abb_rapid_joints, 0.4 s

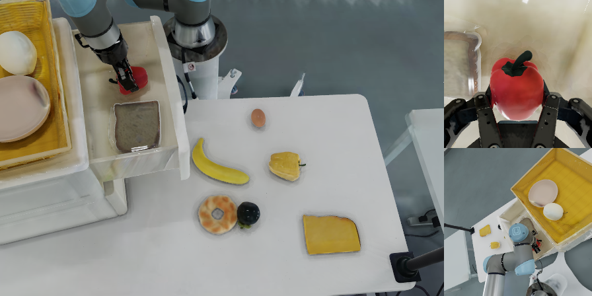R joints 107 -79 -122 -74 99 61, 373 14 204, -12 13 -98, -70 -71 0, 59. Camera 830 466 999, -42 -17 -89, -42 91 3
MoveAbsJ [106.7,-78.6,-122.0,-74.2,98.5,61.1], vmax, fine, tool0;
g_MoveTo 58.9;

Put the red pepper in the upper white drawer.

g_MoveTo 79.0;
